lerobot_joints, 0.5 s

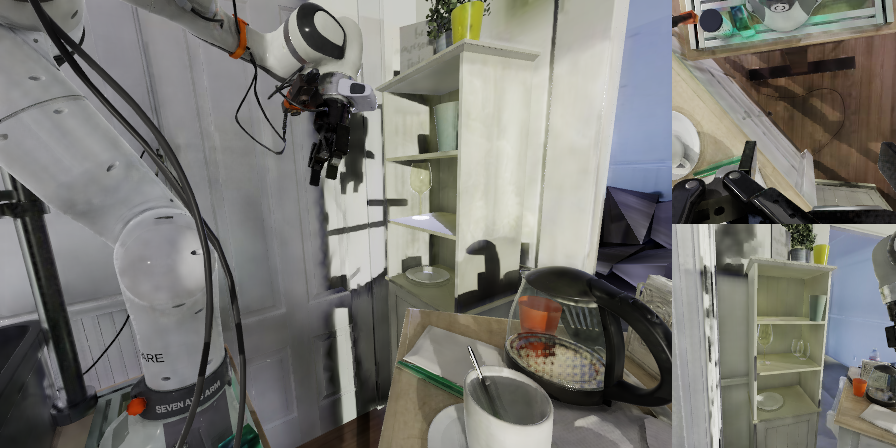R joints 1 -32 8 -127 0 77 16, 288 42 372, -32 -11 -94, 11 98 -15, 85. Camera 5 -453 391, 52 83 -19, 84 -54 -6
{"j1.pos": 1.0, "j2.pos": -31.8, "j3.pos": 8.0, "j4.pos": -127.1, "j5.pos": -0.4, "j6.pos": 76.7, "j7.pos": 16.3, "grip.pos": 100}

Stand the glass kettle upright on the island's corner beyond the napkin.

{"j1.pos": 1.2, "j2.pos": -28.0, "j3.pos": -1.4, "j4.pos": -127.4, "j5.pos": -8.7, "j6.pos": 85.5, "j7.pos": -7.3, "grip.pos": 100}
